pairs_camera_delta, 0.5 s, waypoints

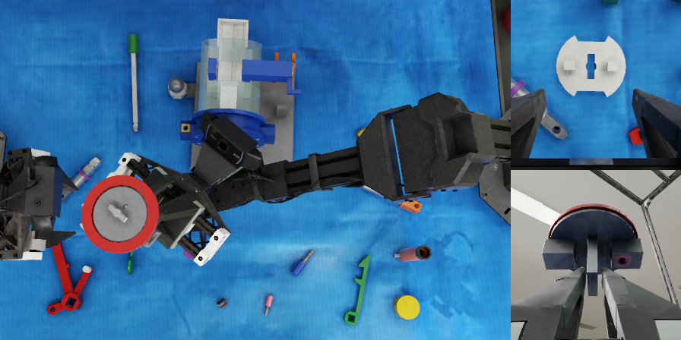R -119 45 503, -23 2 -97, -77 -62 17, 7. L -277 62 752, 47 19 86, 1 98 -22, 56. Camera 809, 2 -21 -98

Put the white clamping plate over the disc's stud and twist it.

R: position x=+0 y=+0 z=+0 grip=-7 | L: position x=+18 y=+9 z=+37 rotation rx=+0.4 ry=-0.1 rz=+0.9 grip=+1
